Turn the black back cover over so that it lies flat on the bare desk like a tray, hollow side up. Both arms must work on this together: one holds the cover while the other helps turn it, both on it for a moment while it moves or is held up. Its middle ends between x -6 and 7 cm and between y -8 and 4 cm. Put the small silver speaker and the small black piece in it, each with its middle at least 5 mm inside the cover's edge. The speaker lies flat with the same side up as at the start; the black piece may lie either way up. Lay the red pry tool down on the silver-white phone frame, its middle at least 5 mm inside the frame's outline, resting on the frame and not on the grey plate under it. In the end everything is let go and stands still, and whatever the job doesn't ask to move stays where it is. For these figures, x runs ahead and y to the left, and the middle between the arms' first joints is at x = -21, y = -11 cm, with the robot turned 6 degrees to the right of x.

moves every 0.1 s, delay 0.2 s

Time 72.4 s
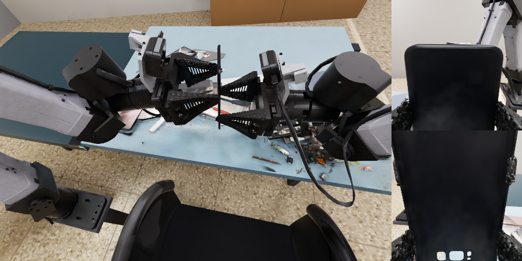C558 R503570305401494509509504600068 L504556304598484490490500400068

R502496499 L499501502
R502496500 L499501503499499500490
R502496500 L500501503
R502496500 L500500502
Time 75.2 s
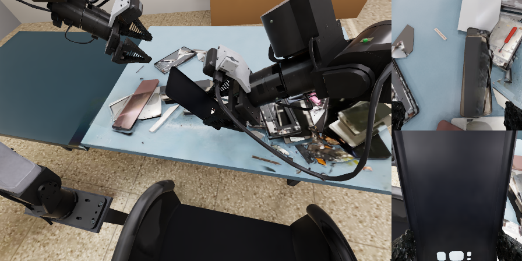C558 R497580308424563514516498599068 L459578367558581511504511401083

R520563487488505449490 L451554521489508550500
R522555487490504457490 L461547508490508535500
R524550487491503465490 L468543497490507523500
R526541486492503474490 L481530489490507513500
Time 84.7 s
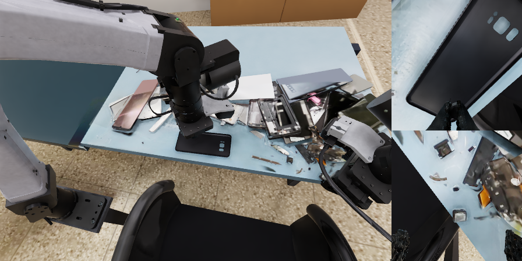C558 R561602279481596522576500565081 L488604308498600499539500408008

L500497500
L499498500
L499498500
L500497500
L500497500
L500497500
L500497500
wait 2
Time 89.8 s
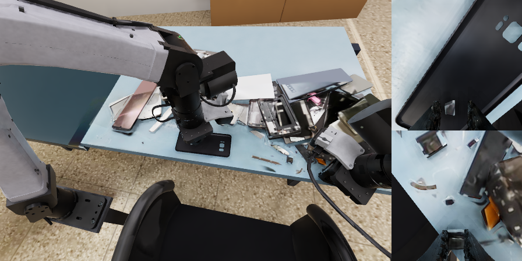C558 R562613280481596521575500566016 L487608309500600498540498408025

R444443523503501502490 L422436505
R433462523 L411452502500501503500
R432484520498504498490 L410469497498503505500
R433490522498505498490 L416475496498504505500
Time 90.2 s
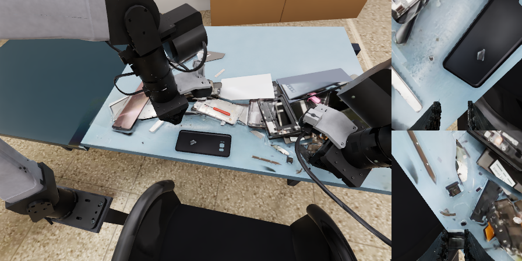C558 R543599288478595522573501569016 L467589316503600500543499410025

R435488523500506499490 L432478494499505503500
R436485525502505501490 L446479492499506502500
R442486521502505500490 L465484489499506502500
R446488519501504500490 L478489486499505502500
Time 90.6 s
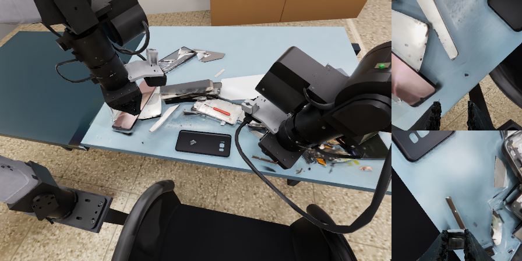C558 R524600296480596520573501568016 L450585319502600500544499410025

R452492516501504499490 L485491485499504502500
R456495514501504499490 L487491485
R464502510501504499490 L488490486
R469507507501503499490 L488490486
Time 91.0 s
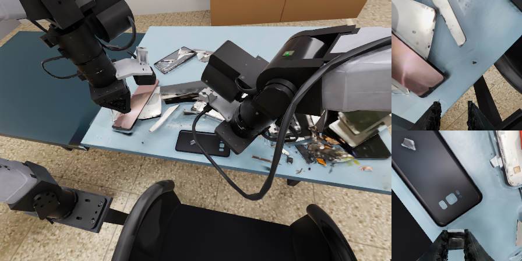C558 R507600303479595521574501567016 L448585319501600499540499408025

R480512503500503499490 L489491488
R487514502 L493494492
R492512500 L496498496
R491509501503502501490
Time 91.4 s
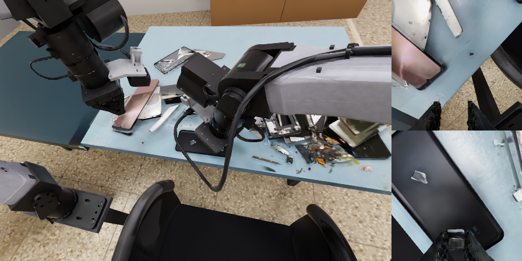C558 R501608305482596519575500567016 L445582316501600499539499408025

R492507501503502502490
R493508500503502501490
R493504500502502501490
R492500500502502501490
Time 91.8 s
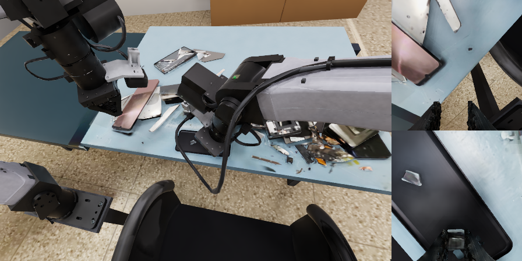C558 R501612305482596520575500566016 L444582315500600499539499408025

R492497500502502501490
R493497500502502501490
R493497500502502501490
R493497500502502501490
R493497500
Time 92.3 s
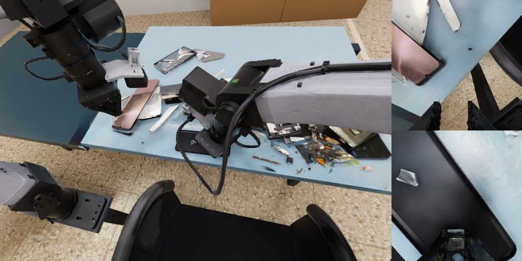C558 R501612305482596520575500566016 L444582315500600499539499408025

R493497500
R493497501
R494497500
R496497501
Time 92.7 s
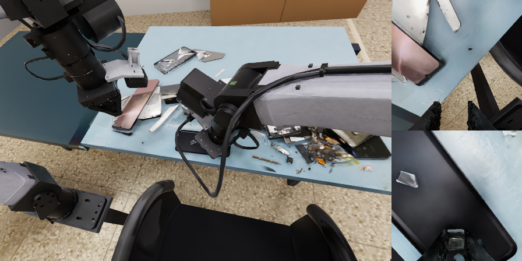C558 R500612305483596522576499565016 L444582315500600499539499408025

R498497501
R499497500
R499498500
R500498500
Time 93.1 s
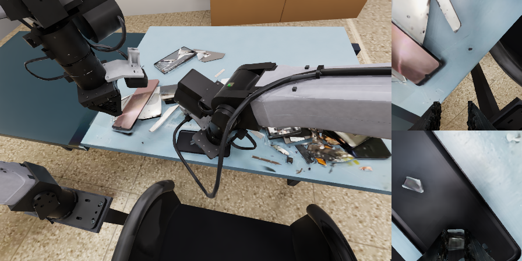C558 R499612305482596522576499565016 L444582315500600499539499408025

R500498500
R500498500
R500498500
R501498500
R501498500
R500498500
R500498500
R501497500500500500522
R500497500500500500522
R500497500500500500517
R501496500
R501487500
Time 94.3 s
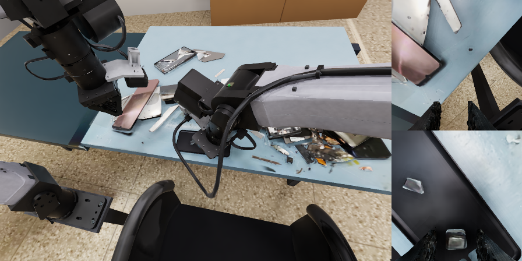C558 R499612305482596523576499565036 L444582316500600499539499408025

R502477499
R509460498
R518449495
R539444491
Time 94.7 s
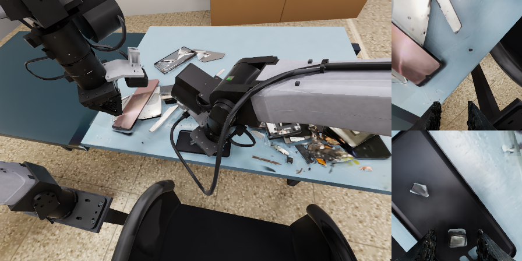C558 R497608306481595523576499565036 L445582316500600499539499408025

R552438488
R564448488
R569465488
R559484488499498498500
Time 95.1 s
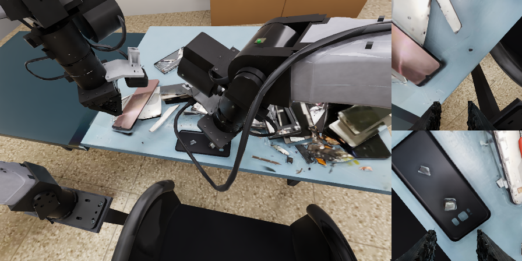C558 R508591303480595524577500564036 L445582316500600499539499408025

R547494488498497497500
R528498491498497498500
R515498494
R509499495
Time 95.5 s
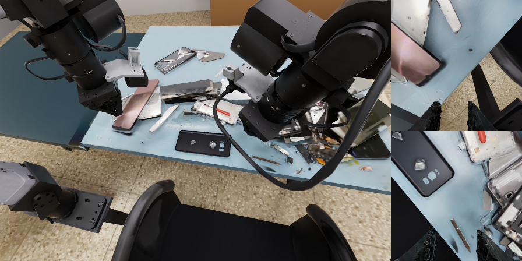C558 R523586301481595523577499564036 L445582316500600499539499408025

R509500495
R509500495
R508499496
R506498498
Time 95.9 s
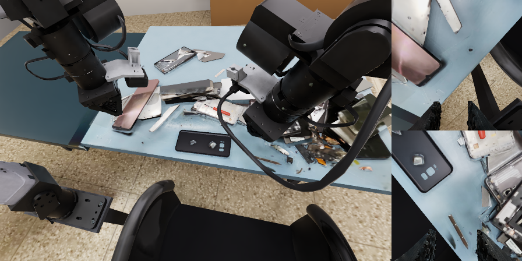C558 R524587300481596522576500565036 L445582316500600499539499408025

R503498499
R502500499
hold
hold
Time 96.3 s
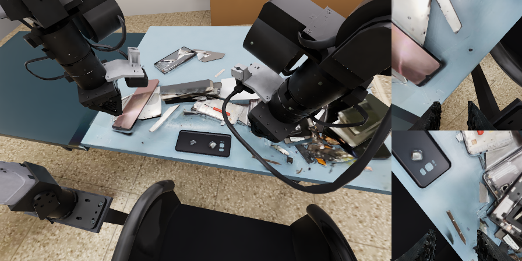C558 R525586299481596522576500565036 L445582316500600499539499408025

hold
hold
hold
hold
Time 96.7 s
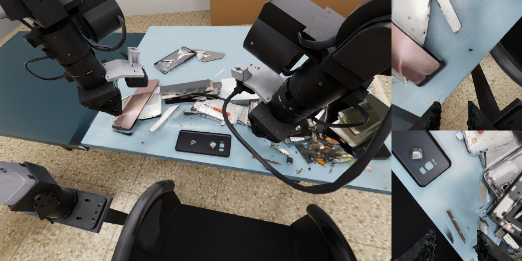C558 R525586299481596522576500565036 L445582316500600499539499408025

hold
hold
hold
hold
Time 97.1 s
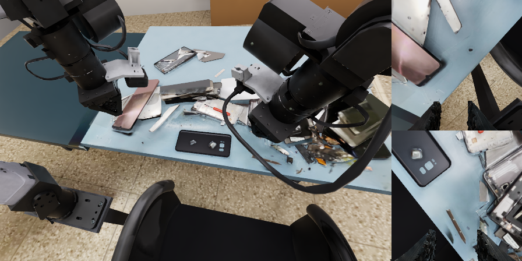C558 R525586299481596522576500565036 L445582316500600499539499408025

hold
hold
hold
hold
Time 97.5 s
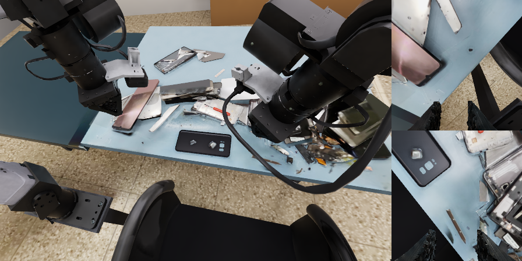C558 R525586299481596522576500565036 L445582316500600499539499408025

done
